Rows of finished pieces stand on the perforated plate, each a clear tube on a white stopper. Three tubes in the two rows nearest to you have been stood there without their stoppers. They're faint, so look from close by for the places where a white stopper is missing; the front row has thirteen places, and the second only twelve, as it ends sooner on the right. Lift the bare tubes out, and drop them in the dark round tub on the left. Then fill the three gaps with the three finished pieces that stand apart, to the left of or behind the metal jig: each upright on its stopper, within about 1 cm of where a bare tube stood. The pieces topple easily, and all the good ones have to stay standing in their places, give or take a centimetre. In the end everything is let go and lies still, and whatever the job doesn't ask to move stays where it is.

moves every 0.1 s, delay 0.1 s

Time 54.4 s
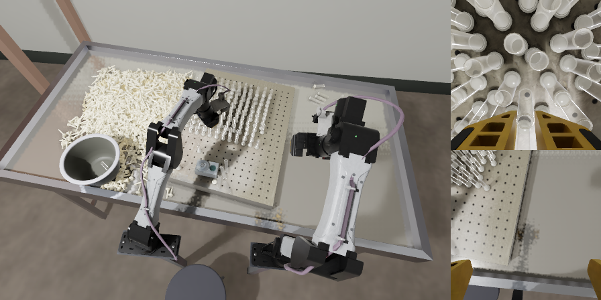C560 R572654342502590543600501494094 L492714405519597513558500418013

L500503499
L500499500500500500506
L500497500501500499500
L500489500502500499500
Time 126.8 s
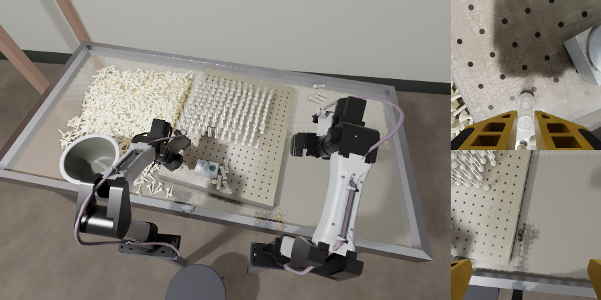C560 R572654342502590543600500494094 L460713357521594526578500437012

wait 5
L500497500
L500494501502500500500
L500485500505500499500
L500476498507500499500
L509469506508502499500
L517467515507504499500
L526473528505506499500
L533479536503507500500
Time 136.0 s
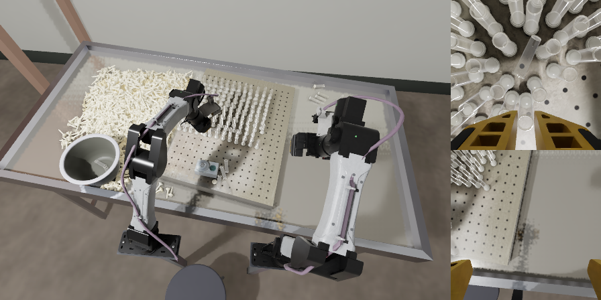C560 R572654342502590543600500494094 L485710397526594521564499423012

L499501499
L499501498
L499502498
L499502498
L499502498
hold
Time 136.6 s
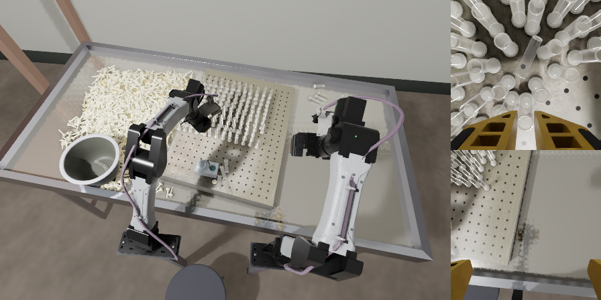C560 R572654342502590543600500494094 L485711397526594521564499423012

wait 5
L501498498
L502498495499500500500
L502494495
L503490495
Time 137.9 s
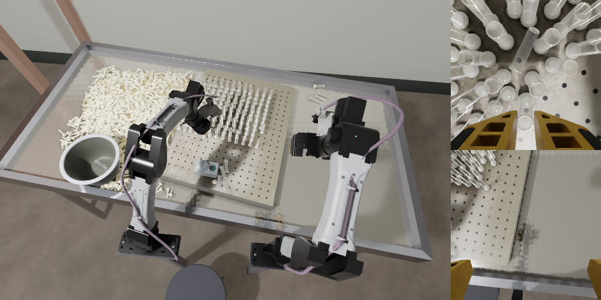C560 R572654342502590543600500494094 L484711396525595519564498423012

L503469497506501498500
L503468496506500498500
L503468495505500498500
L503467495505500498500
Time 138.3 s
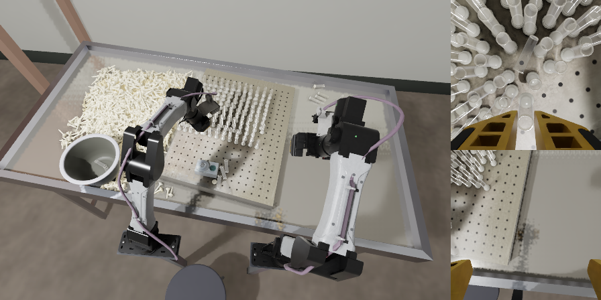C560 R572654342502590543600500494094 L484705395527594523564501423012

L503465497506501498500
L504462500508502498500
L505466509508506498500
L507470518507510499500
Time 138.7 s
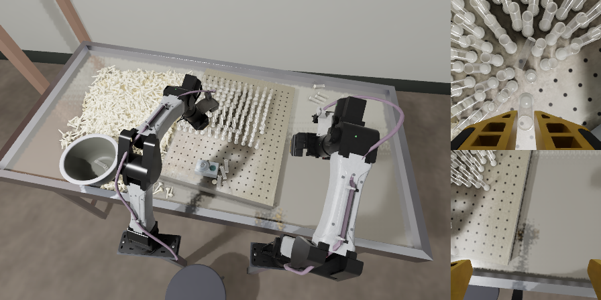C560 R572654342502590543600500494094 L484699394527593525564502423012

L508476526506513499500
L509490529504513500500
L507504520501510500500
L508505516500510500500
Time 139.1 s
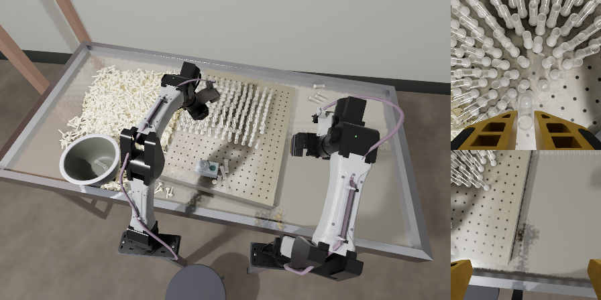C560 R572654342502590543600500494094 L484692401529592528556508417012

L508499514500510499500
L509496516502509498500
L508498514502507498500
L509502509500506498500
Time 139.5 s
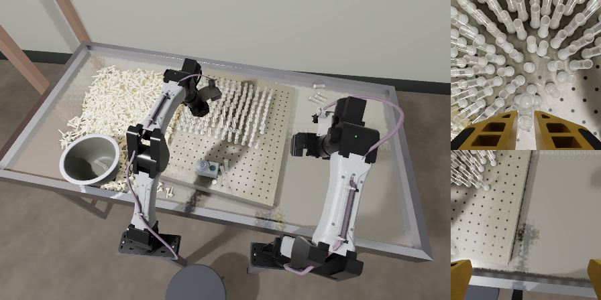C560 R572654342502590543600500494094 L485693405529592525549508413012

L511504505499505498500
L511506504499504498500
L512507503499504498500
L512504502499503498500
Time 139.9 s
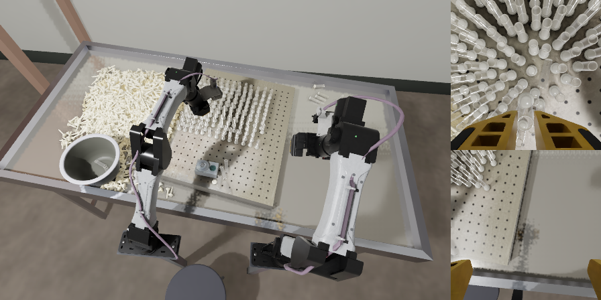C560 R572654342502590543600500494094 L485694407530592524546508412012

L511502501499503498500
L511501500500502497500
L511500500500502497500
L510501499500502497500
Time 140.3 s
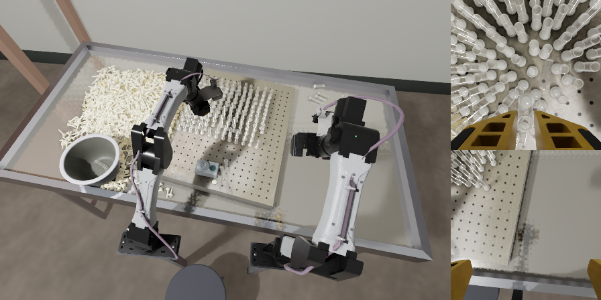C560 R572654342502590543600500494094 L486695408530592524545508411012

L510501497499502498500
L507501498
L506502499
L505502499
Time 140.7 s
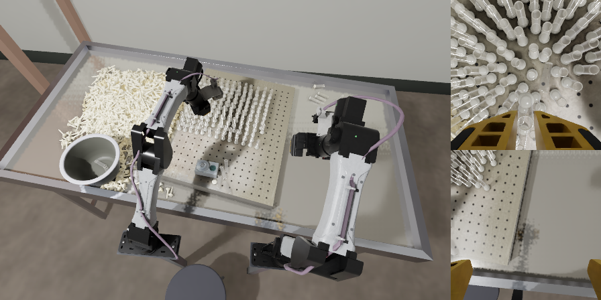C560 R572654342502590543600500494094 L486695408531592524545507411012

L504501499
L502501500
hold
hold
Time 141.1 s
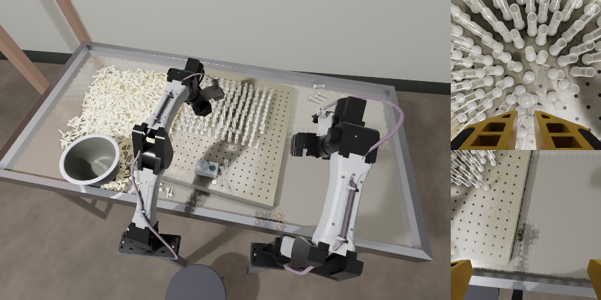C560 R572654342502590543600500494094 L488695408532592523544507411012

hold
L500498501
L500498501
hold
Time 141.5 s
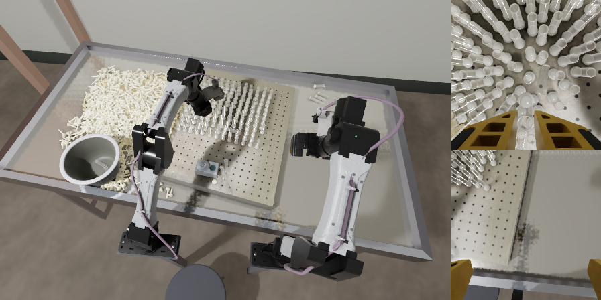C560 R572654342502590543600500494094 L488695408532592523544507411012

hold
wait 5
L501502499499501500500
L503504497
L504507498498501500500
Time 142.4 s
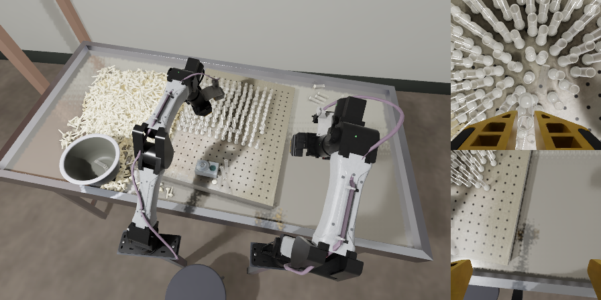C560 R572654342502590543600500494094 L488695408532592522544506411012

L504509497
L503511499498501501500
L501512499
L501510499
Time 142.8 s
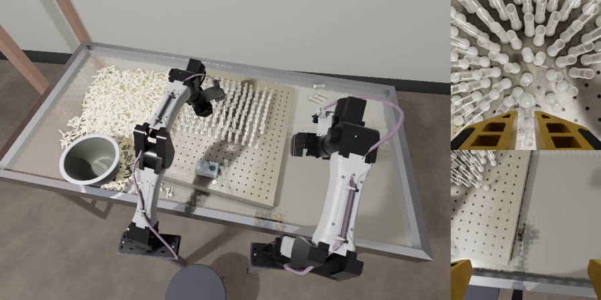C560 R572654342502590543600500494094 L489697407532592521543505410012

L500510500498500501500
L500513499497500501500
L500512499
L500510499
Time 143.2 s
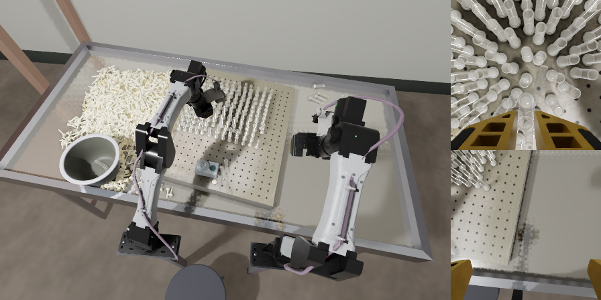C560 R572654342502590543600500494094 L489700408532593519543504410012

L500507500
L500507499
L500510498497500501500
L500514497496500501500
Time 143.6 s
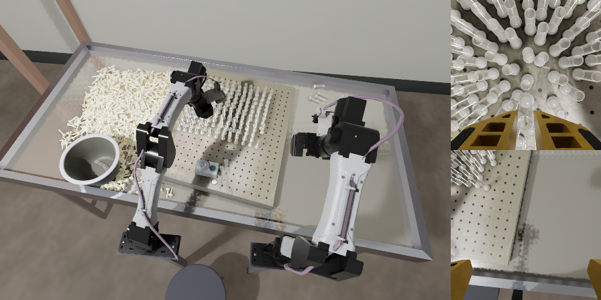C560 R572654342502590543600500494094 L489700408532593520543504410012

L500512498497500501500
L500510500
L500508500
L500507499
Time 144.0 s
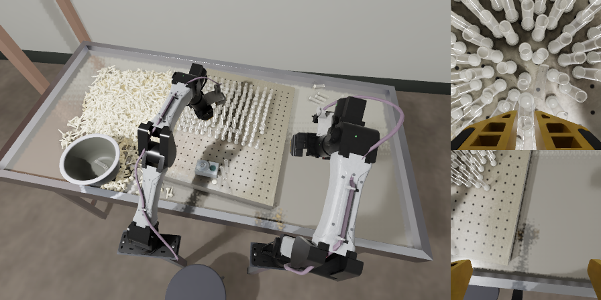C560 R572654342502590543600500494094 L489703408531593518543503410012

L500510497497500501500
L499511497497500501500
L500510498
L500508499
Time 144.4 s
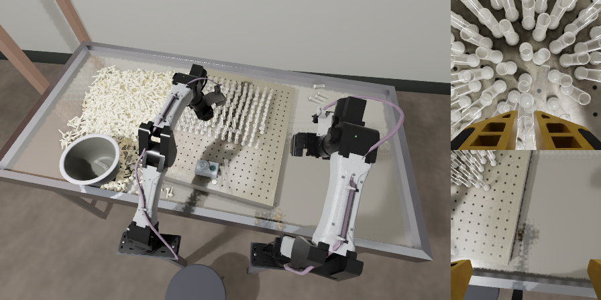C560 R572654342502590543600500494094 L489705408531594517543502410012

L500506499
L500507499
L500508498
L499509497498500501500
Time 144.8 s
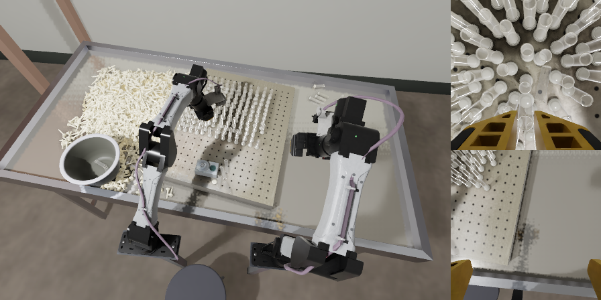C560 R572654342502590543600500494094 L489705409531594517543502410012

L499509496497500501500
L499508497
L499508497
L500505499
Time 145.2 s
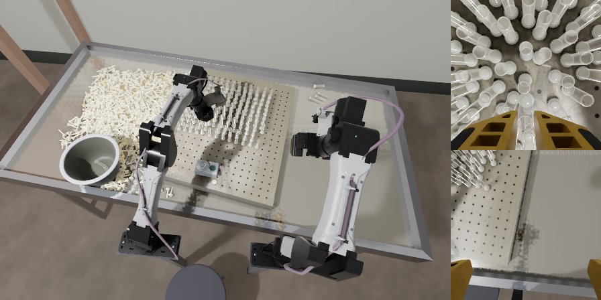C560 R572654342502590543600500494094 L489707408530594516543501410012

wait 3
L500502499
L500503500
L500504500
L500506499
L500507499
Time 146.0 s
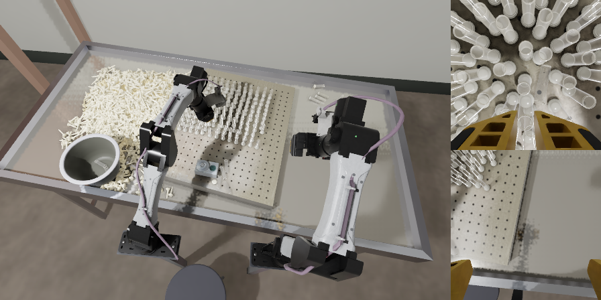C560 R572654342502590543600500494094 L489707408531594516543501410012

L499508498
L499506499498500501500
L499506499
L500506500
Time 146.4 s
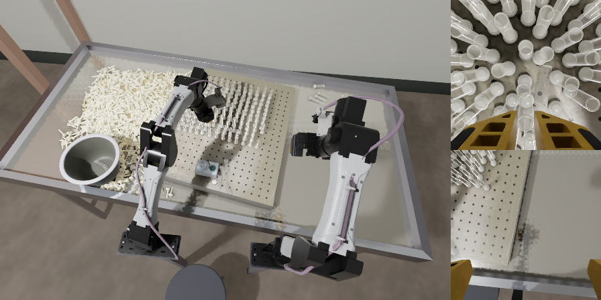C560 R572654342502590543600500494094 L489709408530594515543500410012

L500503502
L501499501
L501498500
L500499499500500500500
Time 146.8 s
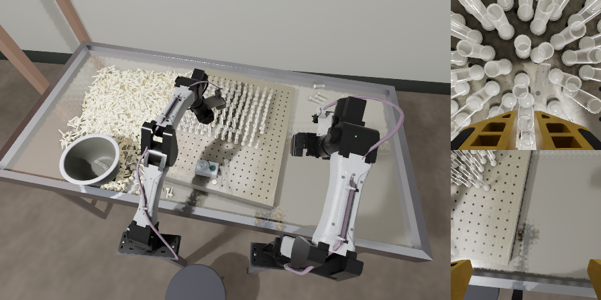C560 R572654342502590543600500494094 L489711408530595513543499410012

L500499498
L499499498
L499499498
L499499498
L499499498
L499499498
L500498498
L500497499
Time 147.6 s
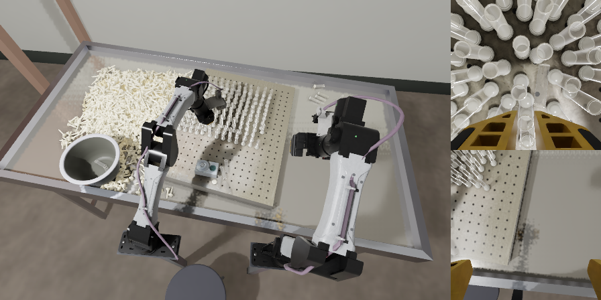C560 R572654342502590543600500494094 L489712407530595513543499410012

L500496500
L500495500
L500495500
L500495500
L500495500
L500495501
L500495501
L500495501
L500495501
L500496501
L500496501
L500496500
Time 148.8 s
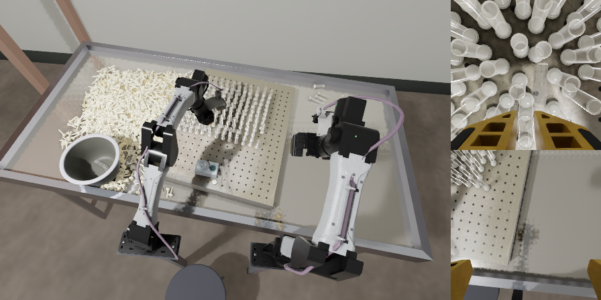C560 R572654342502590543600500494094 L489712407530595512543498410012

L500498500
hold
hold
L500502500
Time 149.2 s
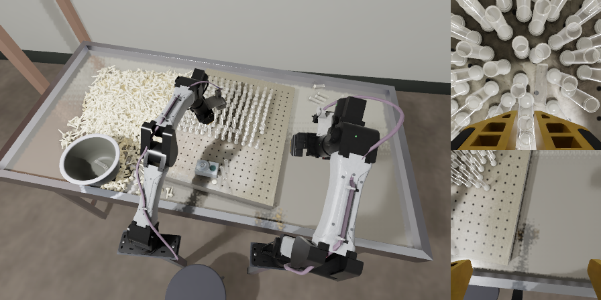C560 R572654342502590543600500494094 L489711407530594513543499410012

L500502500
L500502500
L500502500
L500502500
L500502500499500500500
L501501499
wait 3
